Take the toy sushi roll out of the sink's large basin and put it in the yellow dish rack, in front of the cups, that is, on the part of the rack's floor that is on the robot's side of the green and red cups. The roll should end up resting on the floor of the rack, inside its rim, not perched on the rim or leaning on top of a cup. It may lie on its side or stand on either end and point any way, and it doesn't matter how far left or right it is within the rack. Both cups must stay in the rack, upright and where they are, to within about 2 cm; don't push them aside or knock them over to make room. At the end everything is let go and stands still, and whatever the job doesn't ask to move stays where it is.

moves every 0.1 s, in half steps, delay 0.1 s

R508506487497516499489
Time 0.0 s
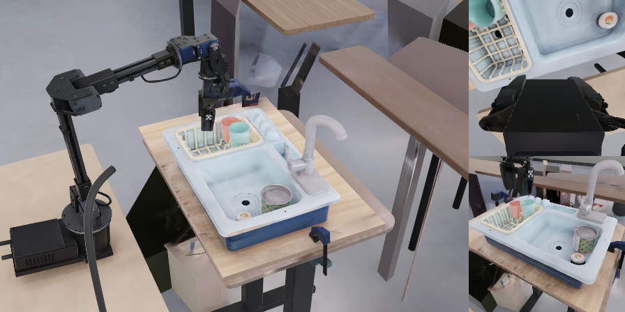C537 R486653489492599494489505599051

R516514481499532498489
R520518472497540499494
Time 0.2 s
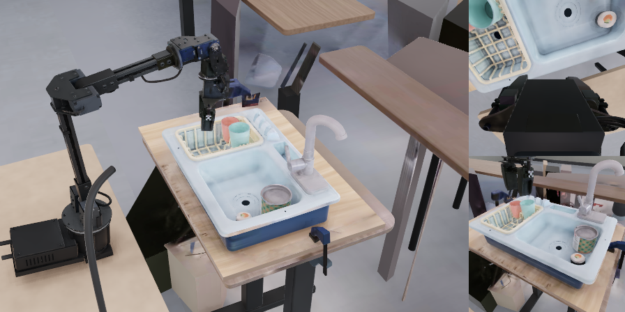C537 R487653488491599494494505600044

R520520469497540499500
R521522471497540499500
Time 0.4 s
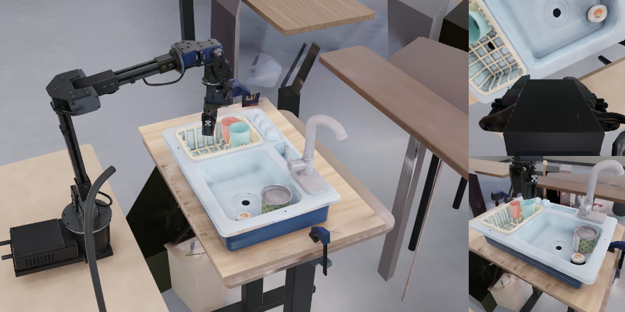C537 R489654485491599494508507599041

R521522471497540499500
R520522472498540501500
